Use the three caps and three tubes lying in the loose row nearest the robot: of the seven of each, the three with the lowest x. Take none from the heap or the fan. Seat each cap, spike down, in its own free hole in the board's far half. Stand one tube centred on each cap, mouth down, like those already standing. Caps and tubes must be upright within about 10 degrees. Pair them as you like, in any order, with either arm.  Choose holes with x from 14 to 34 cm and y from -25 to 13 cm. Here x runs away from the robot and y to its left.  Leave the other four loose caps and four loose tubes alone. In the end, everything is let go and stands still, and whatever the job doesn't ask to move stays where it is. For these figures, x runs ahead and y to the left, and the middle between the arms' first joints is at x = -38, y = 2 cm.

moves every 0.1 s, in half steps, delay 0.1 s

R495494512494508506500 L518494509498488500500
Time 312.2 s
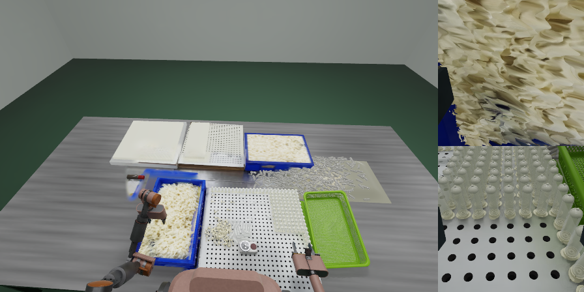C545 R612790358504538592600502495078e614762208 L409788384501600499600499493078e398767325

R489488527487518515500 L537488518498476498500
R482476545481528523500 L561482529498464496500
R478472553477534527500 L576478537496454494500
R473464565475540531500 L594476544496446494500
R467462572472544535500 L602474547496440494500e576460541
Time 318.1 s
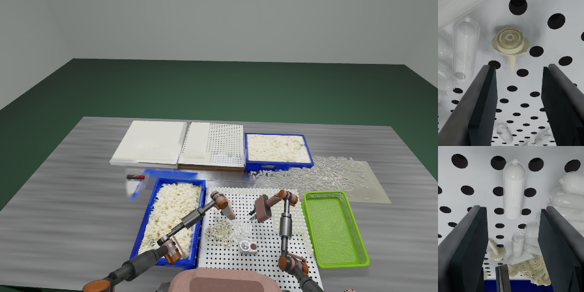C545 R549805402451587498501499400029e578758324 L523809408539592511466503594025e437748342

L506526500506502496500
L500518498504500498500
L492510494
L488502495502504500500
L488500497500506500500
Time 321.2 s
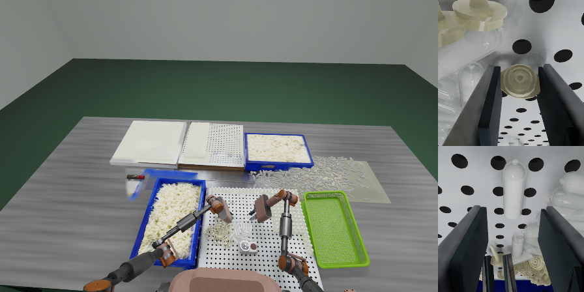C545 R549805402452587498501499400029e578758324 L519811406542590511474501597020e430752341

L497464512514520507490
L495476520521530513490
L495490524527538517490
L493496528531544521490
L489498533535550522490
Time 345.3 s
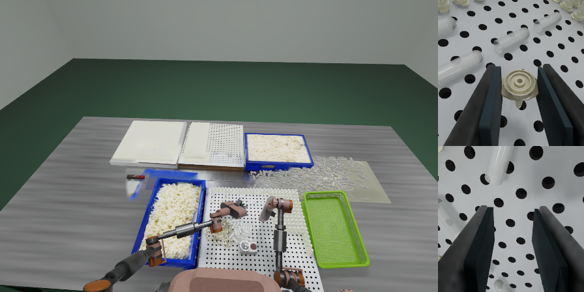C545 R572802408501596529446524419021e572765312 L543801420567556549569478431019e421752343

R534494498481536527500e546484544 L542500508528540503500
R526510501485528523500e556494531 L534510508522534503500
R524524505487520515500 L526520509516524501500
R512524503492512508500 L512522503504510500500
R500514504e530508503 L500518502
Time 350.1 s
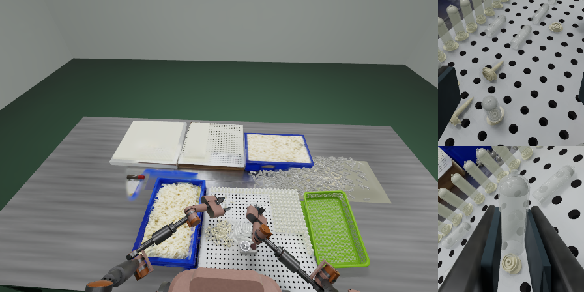C545 R560800420515543589578551463013e617772307 L510791418570556545554501416069e398764330

R478514503520448451500 L472492497
R480514503518450453500 L490498500e500504494
R484512505516456459500e549492484 Le508506496
R488510505514462463500e535498476
R494524500509472474500
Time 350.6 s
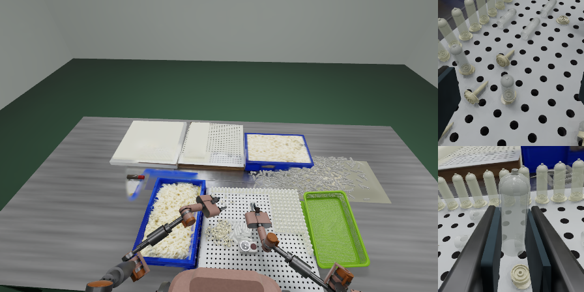C545 R553799422485523596598513512013e630771303 L505790418569557545555501416069e394764329

R494530500507476480500
R500530498503486488500e501510476
R506530496e484522465
R510530496494502504500
R504526494
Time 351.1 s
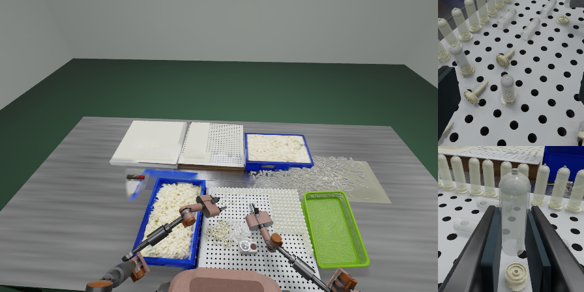C545 R552803423475520595597499526013e632772298 L505790418569557545555501416069e394764329

R504520494
R504518496e489512480
R504516496e491510480
R504514494
R504512496
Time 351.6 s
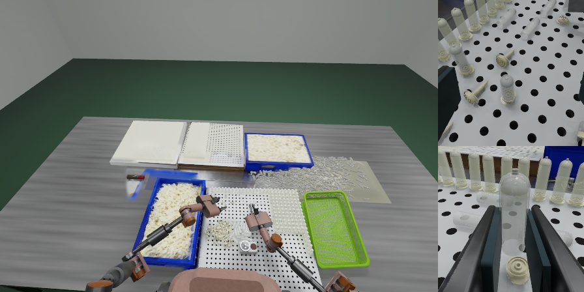C545 R552804423475520595597499526013e629774295 L505790418569557545555501416069e394764329

R504510496
R504510496
R502508496
R502506498
hold
hold
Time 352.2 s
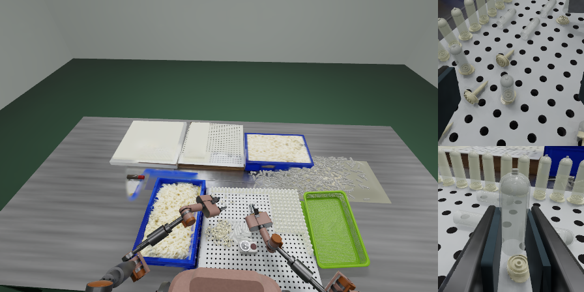C545 R552805423475521595597500525013e629774295 L505790418569557545555501416069e394764329

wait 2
R504502502
R506504506
R504510504
R502516502
R500514500
R500512500e485508487
R500506500e489508488
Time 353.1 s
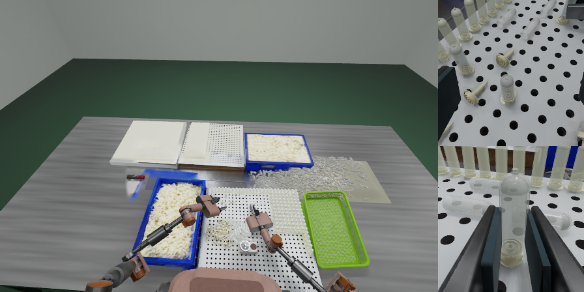C545 R553808423475521594597500526013e629775295 L505790418569557545555501416069e394764329

hold
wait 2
R498500502
hold
R498500502
R498500504
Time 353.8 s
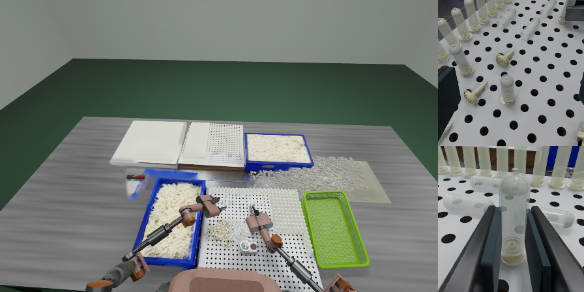C545 R553809423475521594597501525013e627776293 L505790418569557545555501416069e394764329

hold
hold
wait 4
R500494500
R500490500
R498488500
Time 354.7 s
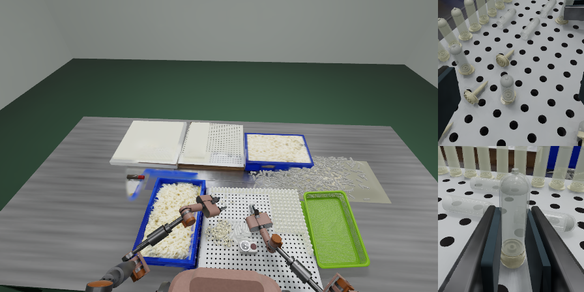C545 R552808423475521594597500525013e627775294 L505790418569557545555501416069e394764329

R498486502
R500496502
R500508500
R500510498
R500510498
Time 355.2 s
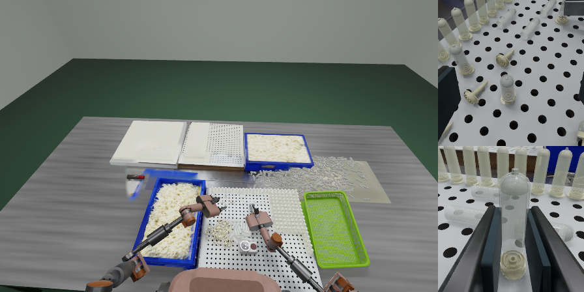C545 R553807424475521595597500525013e627775295 L505790418569557545555501416069e394764329

R500504498
hold
hold
hold
R500504500
R500508500
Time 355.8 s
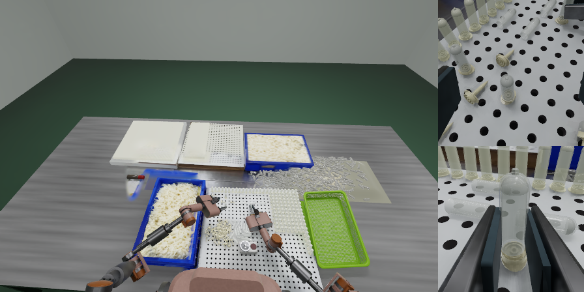C545 R552808423475521594597500526013e627775294 L505790418569557545555501416069e394764329

R502506500
R502504500
hold
hold
hold
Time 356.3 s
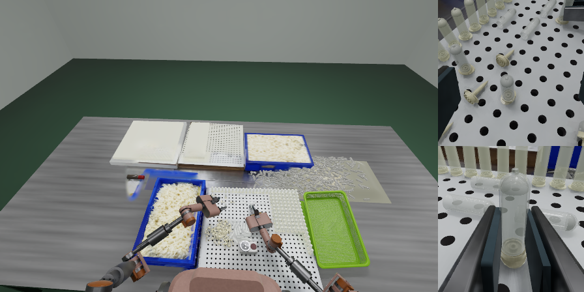C545 R553809423475521594597500526013e627776294 L505790418569557545555501416069e394764329

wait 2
R500500500500500500516
R500498500500500500516
R500498500500500500506
hold
R503492486
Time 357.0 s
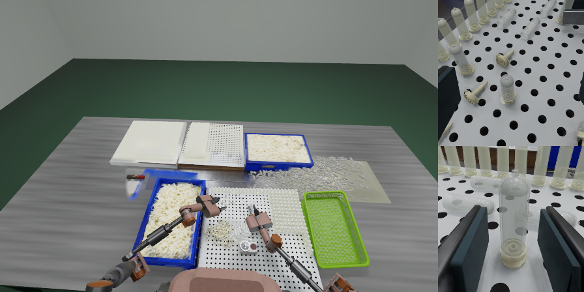C545 R553809423475521594597500526028e627776293 L505790418569557545555501416069e394764329

R509484472
R512478455
R516476447
R512478451
R512482459
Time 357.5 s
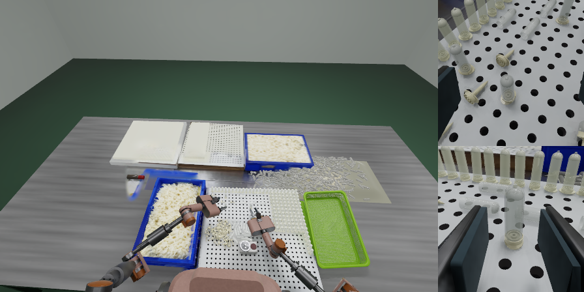C545 R554804415475521595597500526028e632775288 L505790418569557545555501416069e394764329

R507490478
R502498492e499504488
Re494504492
hold
hold
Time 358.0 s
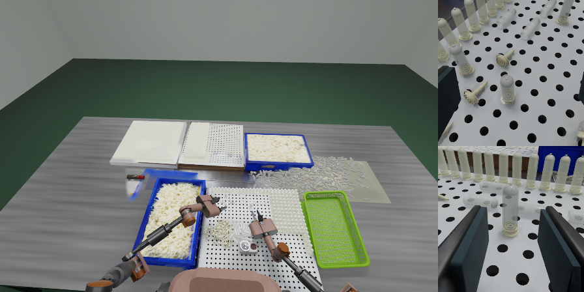C545 R556802411475521595597500525028e635775284 L505790418569557545555501416069e394764329

hold
hold
hold
hold
hold
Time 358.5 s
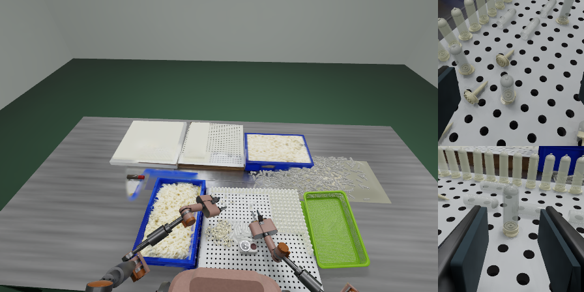C545 R556802411475521595597500525028e635775284 L505790418569557545555501416069e394764329

hold
hold
hold
hold
hold
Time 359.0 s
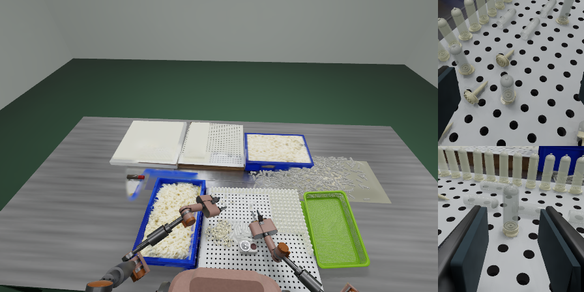C545 R556802411475521595597500525028e635775284 L505790418569557545555501416069e394764329

hold
hold
hold
hold
hold
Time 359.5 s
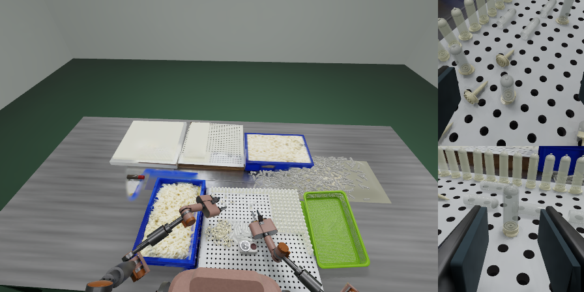C545 R556802411475521595597500525028e635775284 L505790418569557545555501416069e394764329

done
